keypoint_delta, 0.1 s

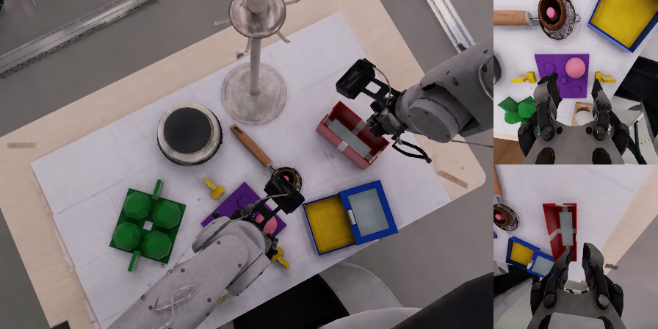R 255 914 258, -20 96 18, 68 0 74, 20. L 29 952 42, 22 95 20, 70 0 -72, 59. Camera 1024, 0 98 18, 100 0 0

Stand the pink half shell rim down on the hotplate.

R500500500503500504497500497 L500500500503500497497500503
